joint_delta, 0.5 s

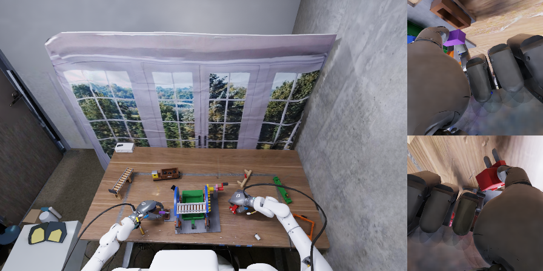R joints -56 -62 -11 -107 -48 38 20, 466 -229 84, 17 -13 -98, -83 -55 -7, 19, tips -69 -147 225, -68 -175 226, -35 -148 128, -15 -150 123, 1 -156 117. L joints 80 54 2 -108 21 -12 -7, 440 212 65, 3 -49 -87, 100 6 0, 11, tips -53 160 216, -53 179 218, -27 155 120, -5 155 118, 13 161 109. Camera -129 -55 1312, 70 1 -71, 1 -100 -1

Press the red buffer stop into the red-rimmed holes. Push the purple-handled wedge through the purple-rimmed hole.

R483536516537633479509481m500500500 L491484524464516534498489i500500500m500500500l500500500
